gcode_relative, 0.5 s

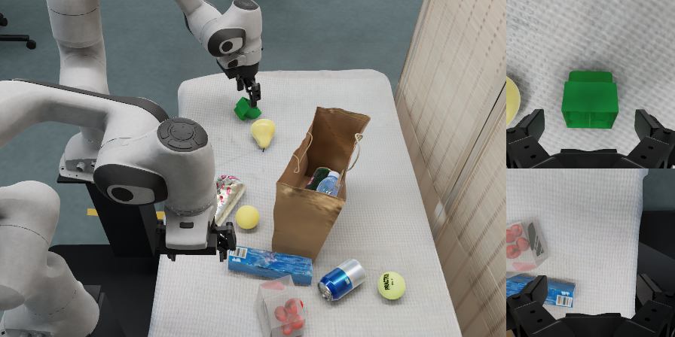R 329 -247 289, -2 -1 -100, -100 -1 2, 85. L 403 464 77, 0 0 -100, -47 88 0, 85. Camera 444 -735 1108, -1 66 -75, 100 2 0

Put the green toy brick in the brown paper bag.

T2 G91 G1 X-0.5 Y0.4 Z-24.9 A0.0 B0.0 C0.0 S84.9
